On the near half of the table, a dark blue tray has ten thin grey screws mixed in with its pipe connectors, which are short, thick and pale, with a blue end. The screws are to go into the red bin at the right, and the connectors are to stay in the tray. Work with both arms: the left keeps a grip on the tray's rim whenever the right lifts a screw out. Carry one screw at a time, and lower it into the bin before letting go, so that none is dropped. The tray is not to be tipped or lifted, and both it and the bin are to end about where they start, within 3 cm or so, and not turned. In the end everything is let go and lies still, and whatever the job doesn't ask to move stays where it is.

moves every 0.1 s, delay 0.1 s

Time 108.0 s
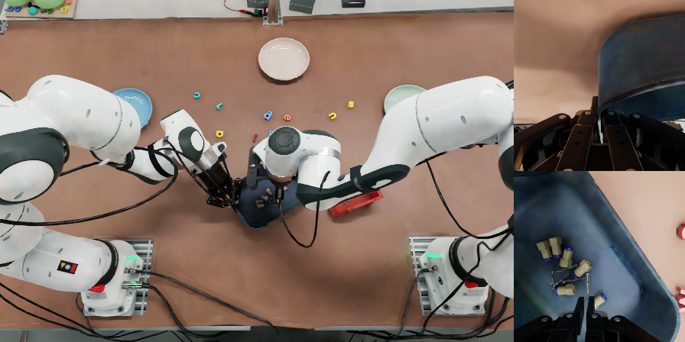C571 R511747320501600501508499600009e604610301 L476746300546566441585486551005e400601296

R497526498
R496520499
R496514500
R497509500
R497506500
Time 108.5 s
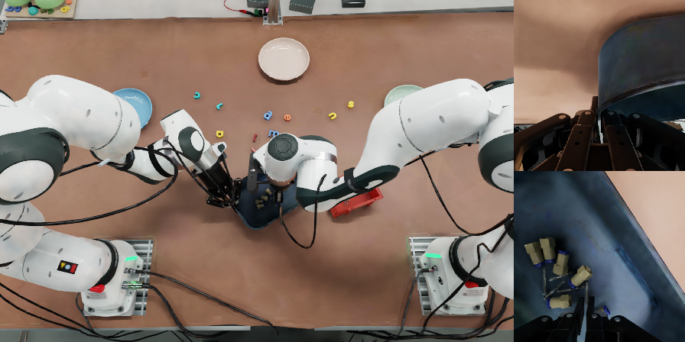C571 R511756320501600500508500600009e600614304 L476746300546566441585486551005e400601296

R498505500
R498505500
R499505499
R499505498
R500505498
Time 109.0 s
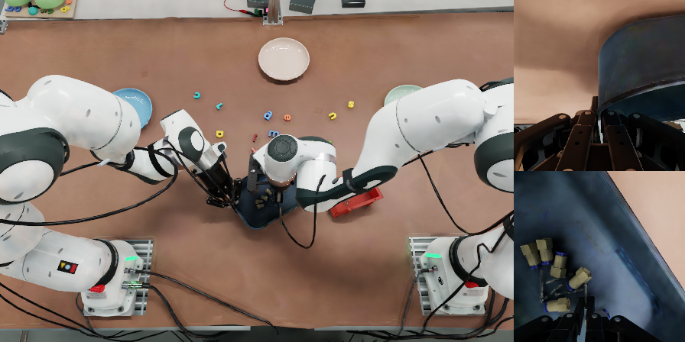C571 R511757320501600500508500600009e600615304 L476746300546566441585486551005e400601296

R500505498
R500504498
R500503498
R500502498
R500502499
R501502499
R501502499
R501502499500500501491
R501502499500500501491
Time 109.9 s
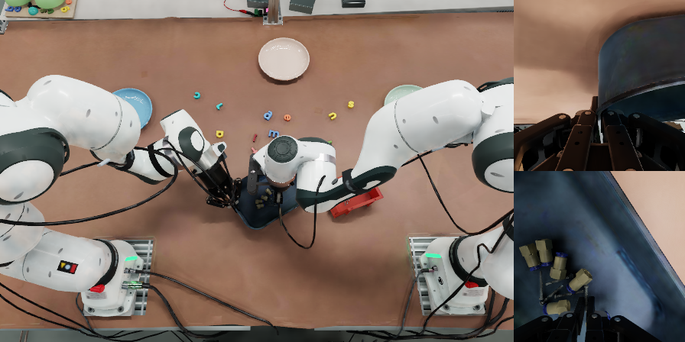C571 R510758320501600500508500600009e599616304 L476746300546566441585486551005e400601296

R502502498499500500491
R503502498
R503502498
R503501498
R503496498
R502490498
R502477498
R502464498
R503452498
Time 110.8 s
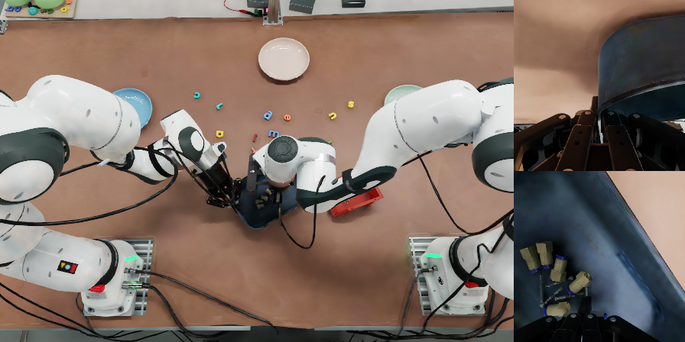C571 R509757320500600501508499600002e600615304 L476746300546566441585486551005e400601296

R507445498
R509453498
R511464497
R510481496
R509493495497499499498
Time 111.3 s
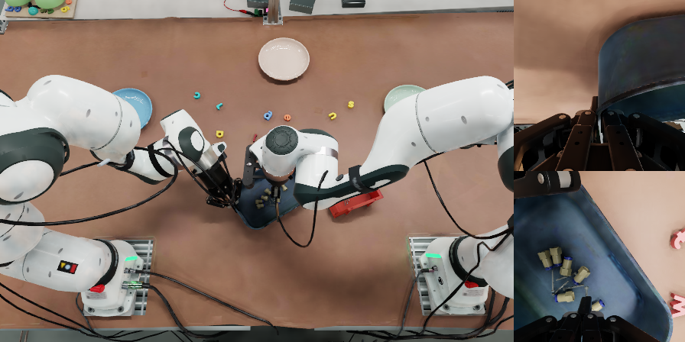C571 R507744321499600503509497600002e604610300 L476746300546566441585486551005e400601296

R508500495497499499498
R506503496497499499498
R504505497497499499498
R503505497497499499498
R503503498497499499498
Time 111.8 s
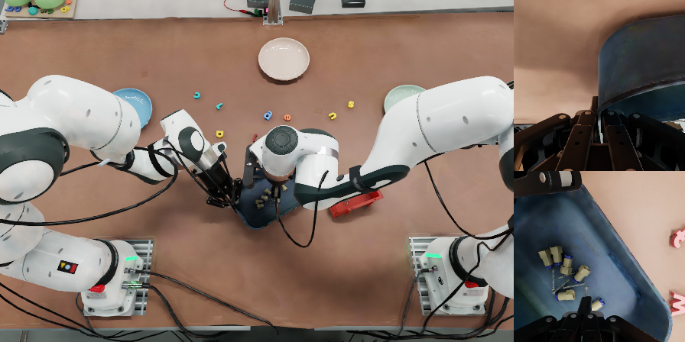C571 R508744321500600502509498600002e604610300 L476746300546566441585486551005e400601296

R502501498497499499498
hold
R500498499
R500498499
R500497499
R500497499
R500497499
R500497499
R500497499
R501498499
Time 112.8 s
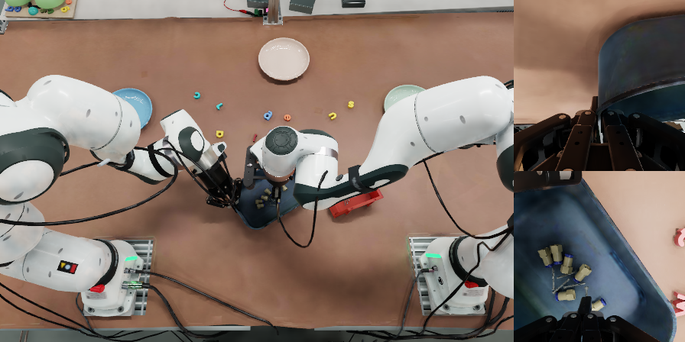C571 R508745321500600502508498600002e604610300 L476746300546566441585486551005e400601296

R501498499
R502499499
R502499499
R502500499
R502500499
R504491498500506499498
R506482498501513498498
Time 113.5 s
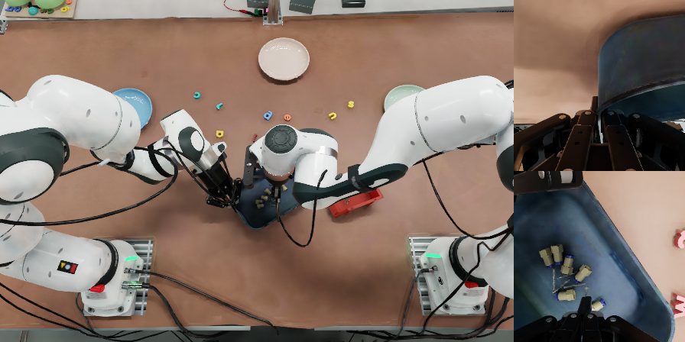C571 R508744321500600501508499600002e604610300 L476746300546566441585486551005e400601296

R515474498502520497498
R524467497504524496498
R537466495505526495498
R548468492506526495498
R545477491505520496498
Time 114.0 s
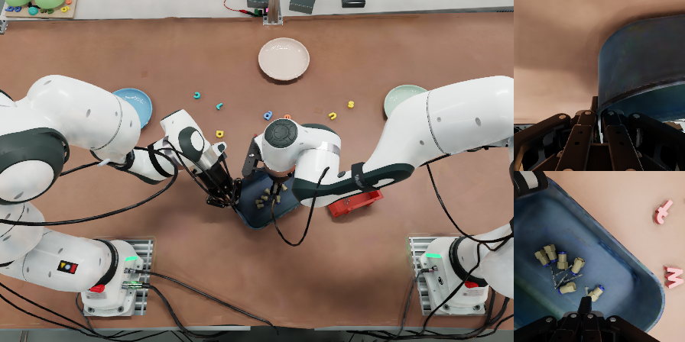C571 R511738321503600501531498595002e606606296 L476746300546566441585486551005e400601296

R551483492505518497498
R556487493505518497498
R559490494504519497498
R562492495505520497498
R563493495505520498498
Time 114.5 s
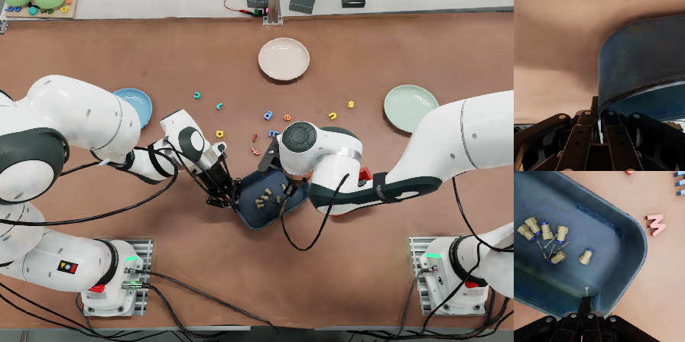C571 R525734318509600503550493586002e613599287 L476746300546566441585486551005e400601296

R558493495506519498498
R558494495506519499498
R558494495506521499498
R554495496506519499498
R556495497507520499498
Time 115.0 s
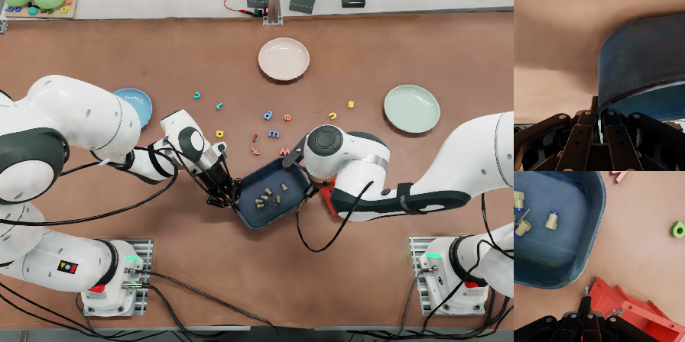C571 R543733317514599504567487573002e621594277 L476746300546566441585486551005e400601296

R557496497507521499498
R550496498506519500498
R549501498507521499498
R548506498507524499498
R543520498506519499498
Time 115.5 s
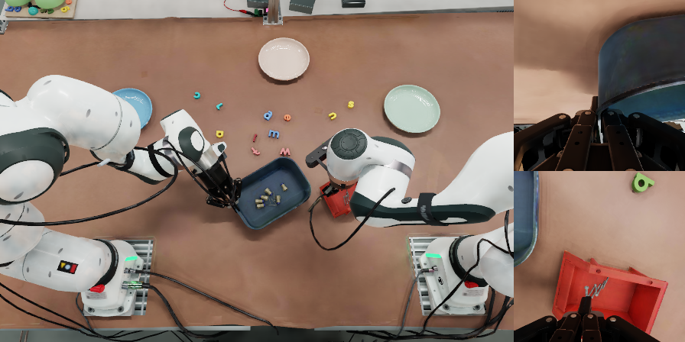C571 R559733315519598504581482555002e627592269 L476746300546566441585486551005e400601296

R537530498505512500498
R529528500504506501498
R521530501504503501498
R514530502503502500498
R510530502502502500498
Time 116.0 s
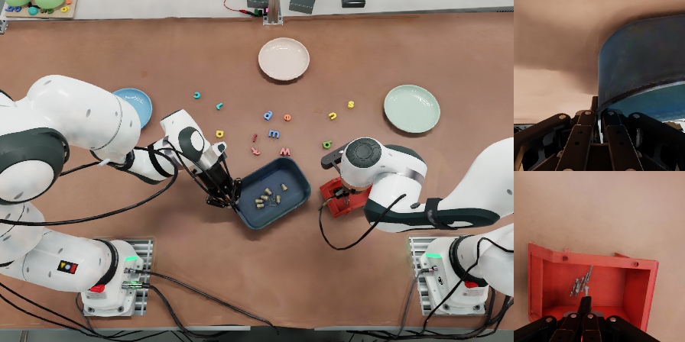C571 R568741314520598505587480544002e627592269 L476746300546566441585486551005e400601296

R507527501
R506524501
R505520501
R504517502
R503514503
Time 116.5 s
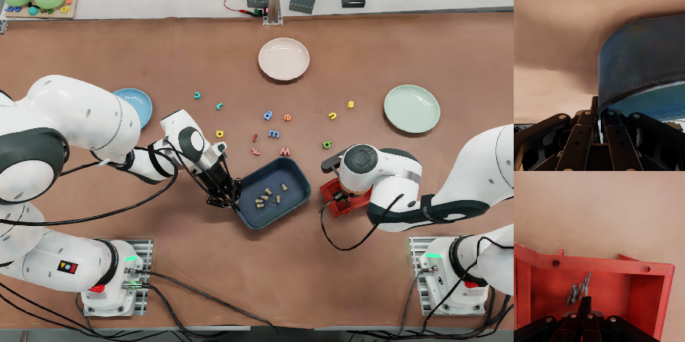C571 R570749314521598504587480544002e623593277 L476746300546566441585486551005e400601296

R503513504
R503513504
R502513504
R502511503
R501508503
